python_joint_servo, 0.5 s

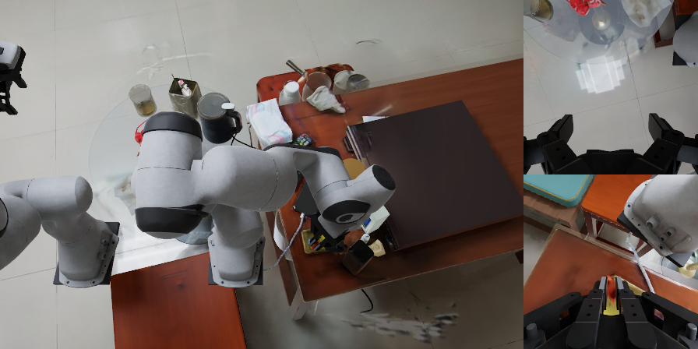R joints -65 -31 -31 -164 -28 111 114, -58 -477 169, -19 36 -91, 79 61 8, 10. L joints 8 -46 10 -147 9 102 59, 292 359 370, 0 2 -100, -100 1 0, 85. Camera -391 -327 1260, 45 1 -89, 0 -100 0
right.servo_j([-1.135, -0.545, -0.535, -2.858, -0.482, 1.934, 1.983])
right.gripper.move(0.010)
left.servo_j([0.137, -0.811, 0.179, -2.572, 0.150, 1.776, 1.029])
left.gripper.move(0.085)

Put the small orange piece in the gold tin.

right.servo_j([-1.012, -0.469, -0.506, -2.897, -0.536, 2.018, 1.809])
right.gripper.move(0.000)
